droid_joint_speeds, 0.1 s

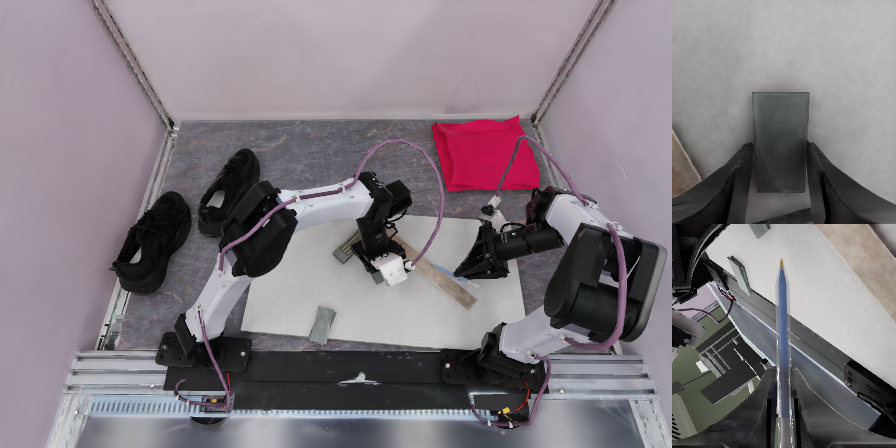R joints -18 90 52 -73 -47 -14, 174 -239 116, -3 77 -64, -21 -63 -75, 9. L joints -52 130 102 -65 29 98, 217 -67 28, -43 -26 -87, -51 86 0, 37. Camera -139 -13 851, 49 5 -87, 6 -100 -3

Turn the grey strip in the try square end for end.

[0.00, 0.00, 0.00, 0.00, 0.00, 0.00, 1.00, 0.01, -0.05, 0.14, -0.19, 0.03, 0.02, 0.73]
